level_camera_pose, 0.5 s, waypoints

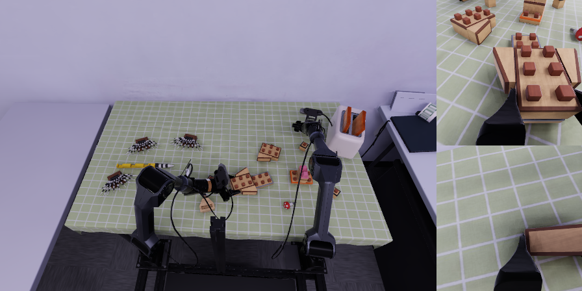R 433 998 800, 18 77 62, 96 0 -28, 63. L 49 974 464, 83 50 25, 29 -1 -96, 63. Camera 1016, -2 82 57, 100 2 0
R608749450518577562596500472063 L512743366583550525529499404063

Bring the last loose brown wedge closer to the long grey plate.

R608749450518577562596500472022 L513743365583550526530500405023
